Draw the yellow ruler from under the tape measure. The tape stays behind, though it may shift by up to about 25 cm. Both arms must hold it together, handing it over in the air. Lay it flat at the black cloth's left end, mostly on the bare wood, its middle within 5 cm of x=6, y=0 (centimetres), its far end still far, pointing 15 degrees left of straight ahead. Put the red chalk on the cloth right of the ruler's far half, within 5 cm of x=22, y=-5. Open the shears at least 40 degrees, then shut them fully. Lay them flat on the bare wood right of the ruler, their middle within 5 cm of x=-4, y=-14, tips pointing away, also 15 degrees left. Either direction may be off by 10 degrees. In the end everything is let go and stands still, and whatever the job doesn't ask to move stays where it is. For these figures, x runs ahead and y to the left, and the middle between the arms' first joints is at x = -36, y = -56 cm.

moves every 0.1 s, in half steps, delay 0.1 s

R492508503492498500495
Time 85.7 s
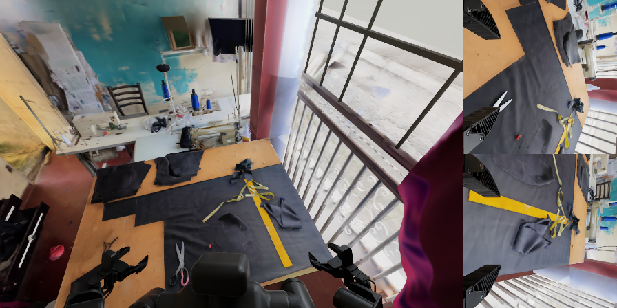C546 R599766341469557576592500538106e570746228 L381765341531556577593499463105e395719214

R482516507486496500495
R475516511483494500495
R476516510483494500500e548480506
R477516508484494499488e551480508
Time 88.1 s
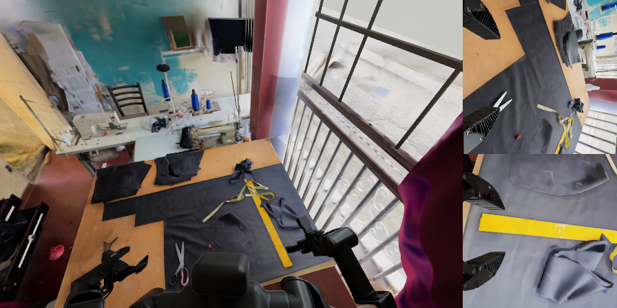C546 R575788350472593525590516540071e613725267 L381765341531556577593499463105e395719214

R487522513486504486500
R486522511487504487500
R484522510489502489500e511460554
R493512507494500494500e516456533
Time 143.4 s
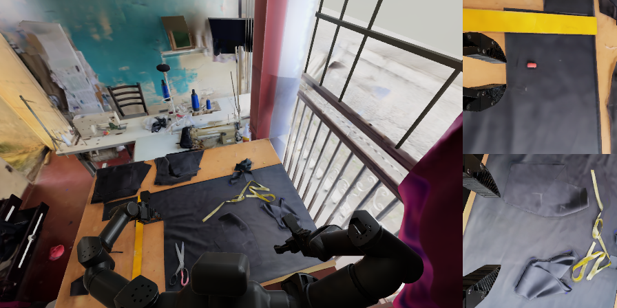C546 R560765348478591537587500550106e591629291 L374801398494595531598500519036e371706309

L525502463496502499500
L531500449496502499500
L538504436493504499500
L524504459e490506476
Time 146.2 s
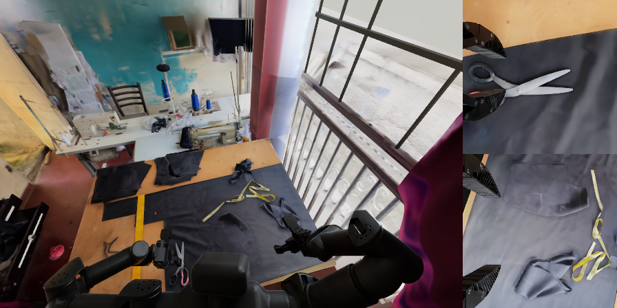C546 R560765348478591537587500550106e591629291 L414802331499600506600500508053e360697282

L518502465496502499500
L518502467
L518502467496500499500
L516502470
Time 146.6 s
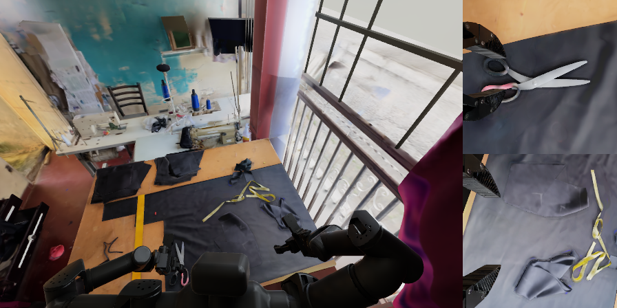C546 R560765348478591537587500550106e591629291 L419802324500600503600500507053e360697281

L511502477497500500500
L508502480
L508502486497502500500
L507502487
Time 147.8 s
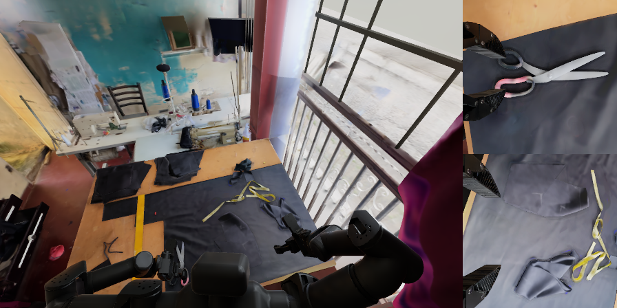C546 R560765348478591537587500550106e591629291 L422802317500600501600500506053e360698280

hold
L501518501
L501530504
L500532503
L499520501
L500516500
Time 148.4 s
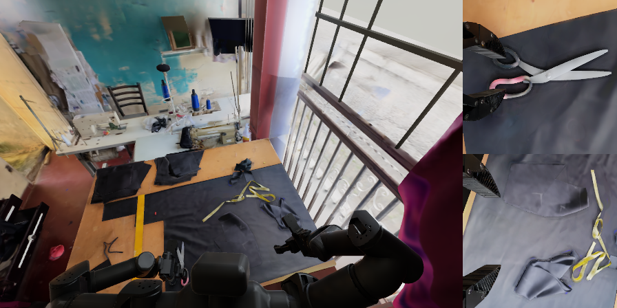C546 R560765348478591537587500550106e591629291 L422807318500600501600500506053e360700281

L503516500
L501518499
L500514500
L500512500
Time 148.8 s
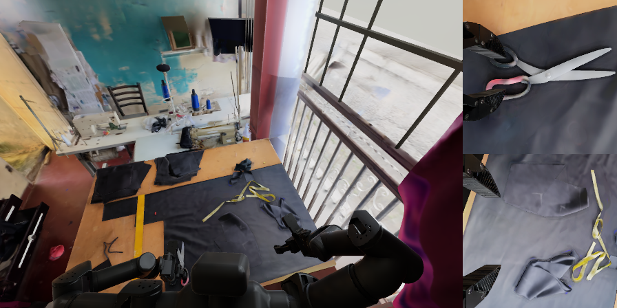C546 R560765348478591537587500550106e591629291 L422810318500600501600500506053e360702282

L501512501
L503512500
L500512500
L500508500
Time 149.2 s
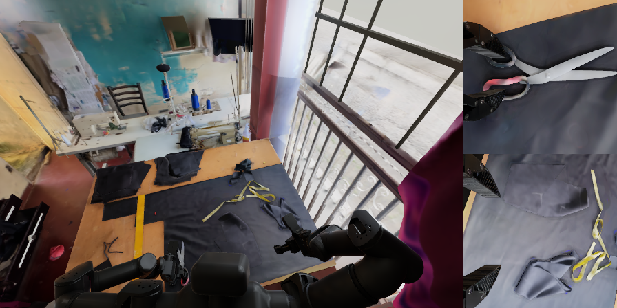C546 R560765348478591537587500550106e591629291 L422812318500600501600500506053e361703283

L500504500
hold
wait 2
L500504500
L500508500
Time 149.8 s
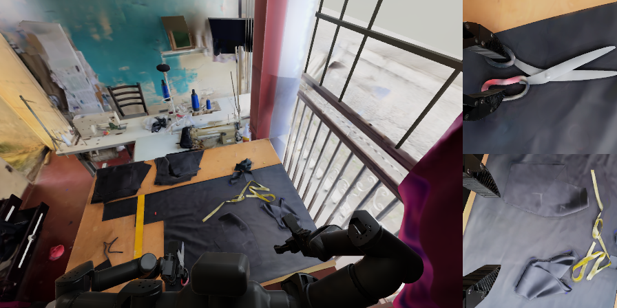C546 R560765348478591537587500550106e591629291 L422813318500600501600500506053e361704283

L500506500
hold
L500504500499498499513
L501506499499498499513
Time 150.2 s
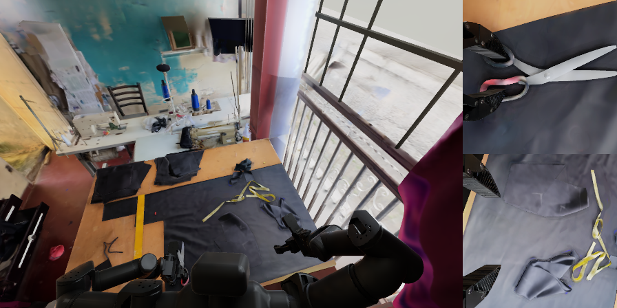C546 R560765348478591537587500550106e591629291 L422814318500600500600500506055e361704283

L501506499499500501520
L501506499500500500514
L499508499500500500518
L497510497500500500512
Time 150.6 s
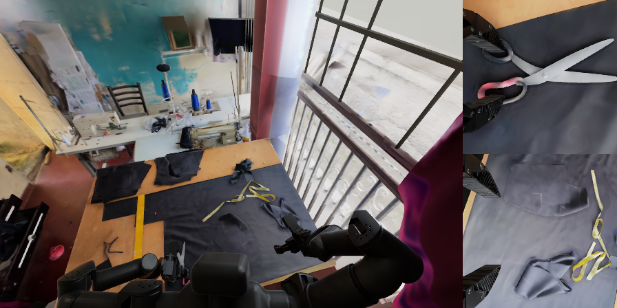C546 R560765348478591537587500550106e591629291 L422815318501600500600499507075e361705283

L500510497500500500516
L503510497500500500511
L501510499499500501514
L500510500499500501510
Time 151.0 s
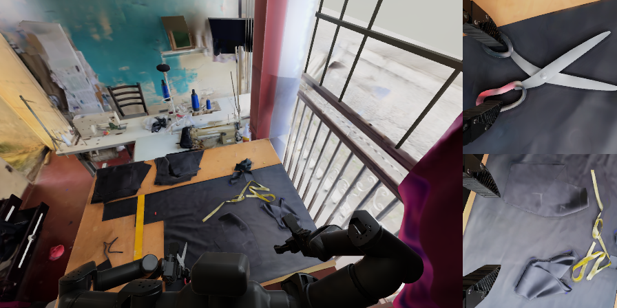C546 R560765348478591537587500550106e591629291 L422817318500600501600500507092e362706284

L499502499
L500492497499500499496
L500492497499500499494
L500494503500502500495
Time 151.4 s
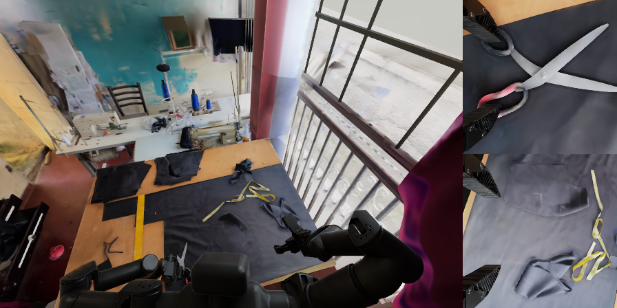C546 R560765348478591537587500550106e591629291 L422817318500600499600500507098e362706284

L500496503
L500496503
L500498503
L500498503
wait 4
L500496500500500500494
L500492500500500500494
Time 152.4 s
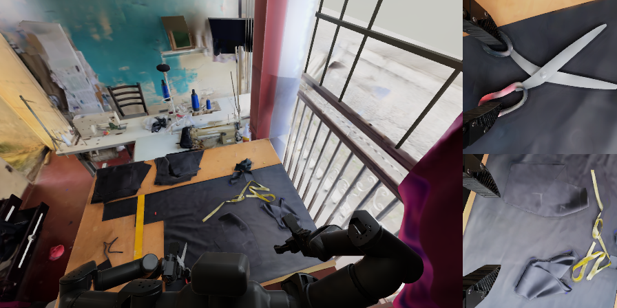C546 R560765348478591537587500550106e591629291 L422816318500600499600500506094e362706284

L500492500501500499487
L499492501500500500489
L499492501500498500482
L501492501500500500487
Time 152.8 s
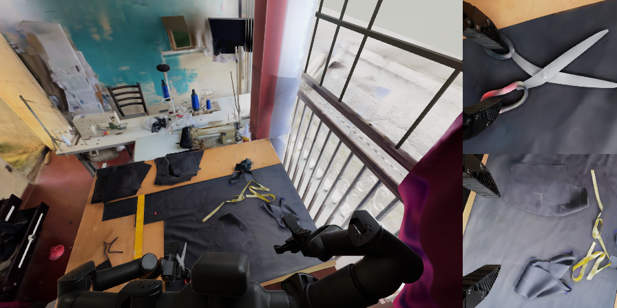C546 R560765348478591537587500550106e591629291 L422815318500600499600500506081e361705283

L500494497500500500476
L500494494500500500482
L500496492500500500470
L500498489500500500478
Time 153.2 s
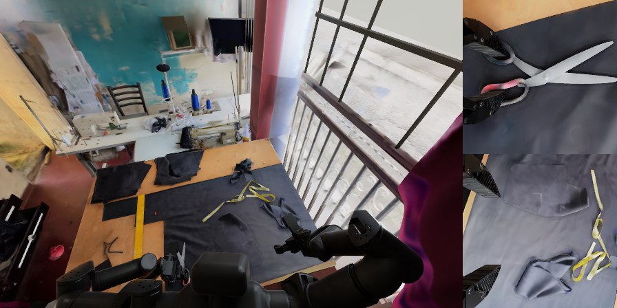C546 R560765348478591537587500550106e591629291 L422813318501600500600499506057e361704283

L500502486500498500471
L500502486500498500481
L501502487500500500477
L500502489499500501484
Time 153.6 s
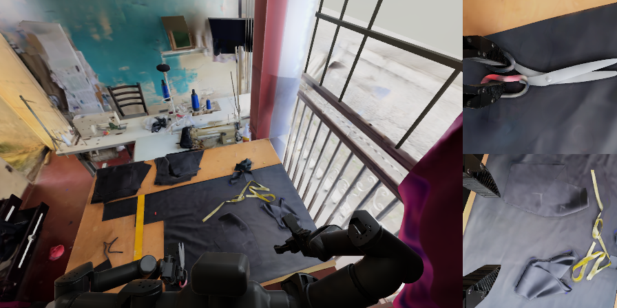C546 R560765348478591537587500550106e591629291 L422813316500600501600500506026e361703282

L501504490497500500477
L501504493499500499483
L500504494499500499488
L500504494500500500488
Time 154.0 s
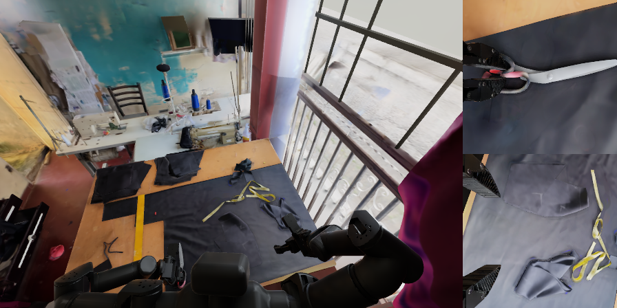C546 R560765348478591537587500550106e591629291 L423813316500600500600500506013e361703282

L500504494500500500488
L500488494
L500470494
L500476500
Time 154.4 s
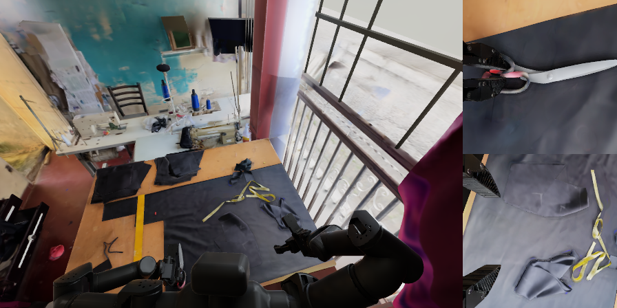C546 R560765348478591537587500550106e591629291 L422811314500600500600500506013e360702281

L501490507
L500498503
L500498503
L500498503
L501498504
L501498504
hold
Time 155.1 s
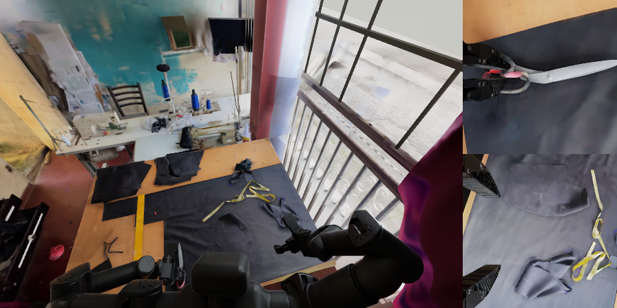C546 R560765348478591537587500550106e591629291 L422809315500600500600500506013e360700281

hold
hold
L472500511
L445500521500498500490
L429500528
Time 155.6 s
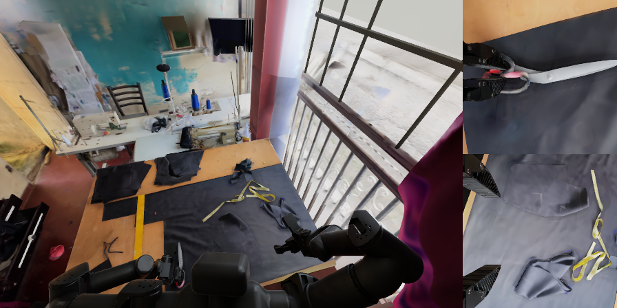C546 R560765348478591537587500550106e591629291 L420809316501600500600499506013e360699280

L431500527499496501490
L431500527
L432500528501496501490
L432500528
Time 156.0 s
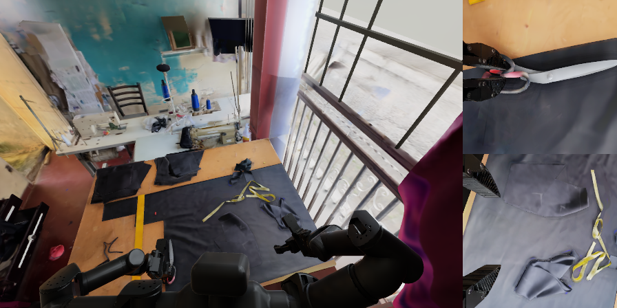C546 R560765348478591537587500550106e591629291 L407809321501600499600499508013e359694278

L428500527501496501490
L429498528
L431498527500496503490
L429500528
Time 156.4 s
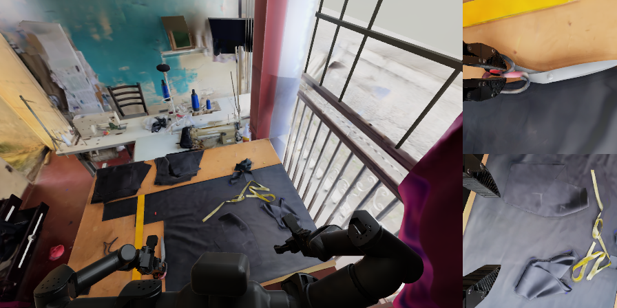C546 R560765348478591537587500550106e591629291 L394809325501600500600499509013e359692276

L432500528500496500490
L460506517
L486514506
L501520499
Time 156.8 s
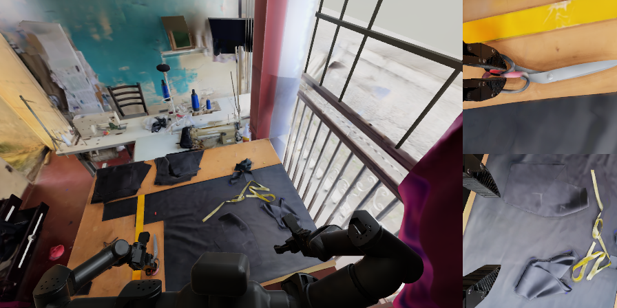C546 R560765348478591537587500550106e591629291 L384810330501600500599499511013e359692277

L499522496
L499514496
L499508496
L499504496500498500514
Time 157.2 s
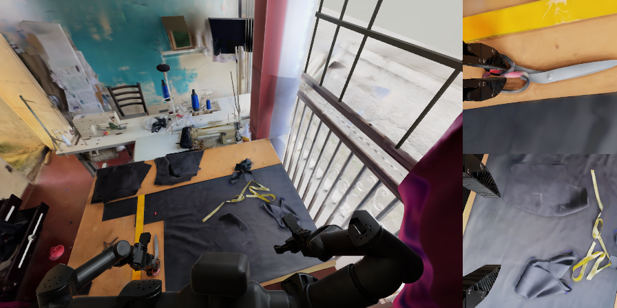C546 R560765348478591537587500550106e591629291 L384812330501600500599499511013e359693278

L499504496
L499502496
L499504493499500501494
L499502496499500501490
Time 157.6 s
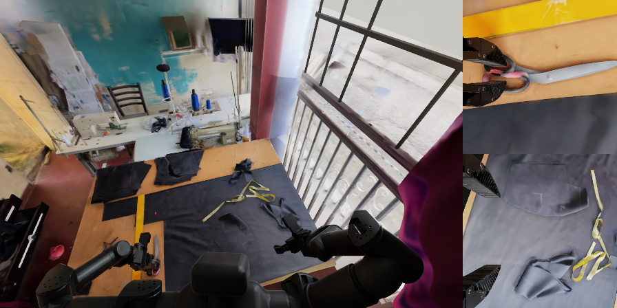C546 R560765348478591537587500550106e591629291 L384813330501600501599499511024e359693278

L500502497500500500491
hold
hold
hold
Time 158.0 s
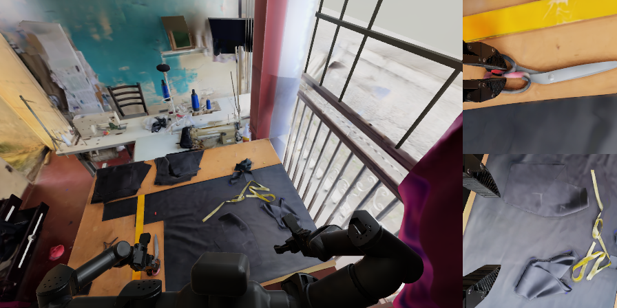C546 R560765348478591537587500550106e591629291 L384813330501600500599499511015e359693278

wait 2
L499486499
L499472499
L501456504
L501450507
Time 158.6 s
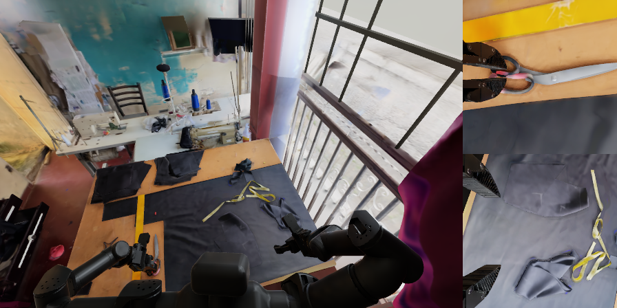C546 R560765348478591537587500550106e591629291 L384810329500600500599500512015e359691276

L500468508
L500486508
L501496504
L501498504
